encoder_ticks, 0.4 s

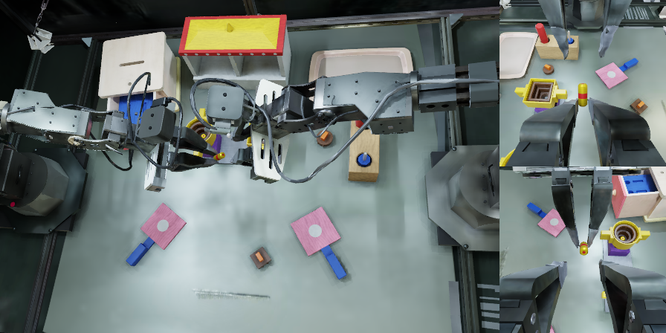R joints -4 -13 26 3 31 -4, 16 -33 224, 0 70 -71, 100 0 0, 31. L joints 2 -9 36 -8 9 9, 17 19 188, 1 -81 -58, -100 -1 0, 10. Camera -241 -192 854, 33 20 -92, 7 -98 -18
2005,1898,2345,2083,2405,1998,31,2075,1941,2457,1958,2149,2151,10

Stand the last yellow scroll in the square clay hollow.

2005,1898,2345,2083,2405,1998,31,2074,1941,2453,1945,2146,2164,0
